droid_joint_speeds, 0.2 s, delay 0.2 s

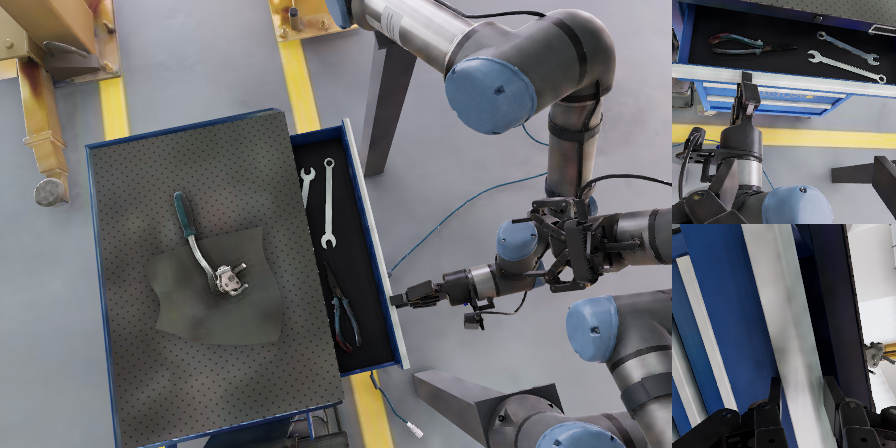R joints 20 -153 -84 -92 23 72, 166 175 -59, 98 0 -20, 19 -21 96, 31. L joints -186 -70 -139 -51 123 -98, -24 141 220, 52 -20 -83, 1 -97 23, 88. Camera 314 215 995, -5 -23 -97, -98 21 0

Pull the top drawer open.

[0.09, -0.01, 0.06, -0.14, 0.07, 0.10, 0.68, 0.00, 0.00, 0.00, 0.00, 0.00, 0.00, 0.00]
